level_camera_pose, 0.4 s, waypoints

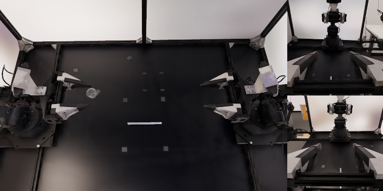R 183 565 245, -100 -3 -4, -5 3 100, 60. L -169 565 245, 100 -2 0, 0 -4 -100, 60. Camera 881, 0 92 40, 100 0 0
R546641311400497496495503600060 L458641311600498500500496400060

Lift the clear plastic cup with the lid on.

R541645313400501498498503600060 L456644314600498500500497400060
